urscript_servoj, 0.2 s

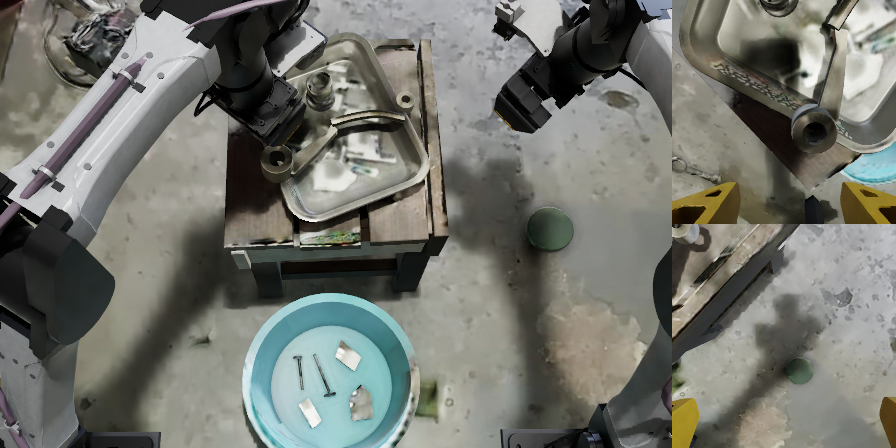R joints 4 113 99 -60 -8 -42, 440 -252 474, 26 17 -95, 73 -68 8, 93. L joints -31 124 122 -79 -1 8, 388 80 496, 14 -5 -99, -63 -77 -5, 47. Camera 16 -4 1201, 32 0 -95, -1 -100 0
servoj([0.0764, 1.9754, 1.7260, -1.0417, -0.1420, -0.7297]) # right
rq_move(2) # right
servoj([-0.5430, 2.1669, 2.1254, -1.3858, -0.0187, 0.1481]) # left
rq_move(126) # left

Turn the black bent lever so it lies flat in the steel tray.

servoj([-0.0012, 1.9721, 1.6843, -1.0655, -0.1578, -0.8695]) # right
rq_move(0) # right
servoj([-0.5738, 2.2810, 2.2646, -1.4225, 0.0124, 0.1908]) # left
rq_move(129) # left
